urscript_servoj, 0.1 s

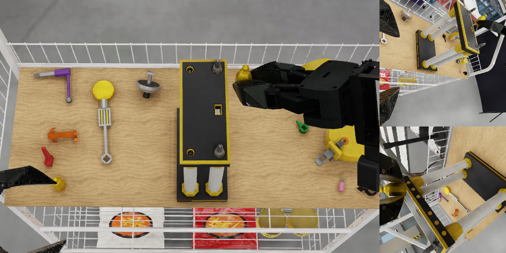R joints -66 -41 61 -83 94 -49 -11, 600 -44 248, 38 75 -55, -68 62 38, 19. L joints -63 85 -90 -111 40 -10 -34, 425 211 188, 32 -77 -55, -94 -18 -30, 78. Camera 238 30 1025, 35 0 -94, 1 -100 0
servoj([-1.1446, -0.7209, 1.0625, -1.4541, 1.6341, -0.8502, -0.1895]) # right
rq_move(203) # right
servoj([-1.0961, 1.4905, -1.5787, -1.9363, 0.6900, -0.1751, -0.5854]) # left
rq_move(43) # left

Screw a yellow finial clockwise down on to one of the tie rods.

servoj([-1.1670, -0.7152, 1.1061, -1.4498, 1.7946, -0.7476, -0.3598]) # right
rq_move(255) # right
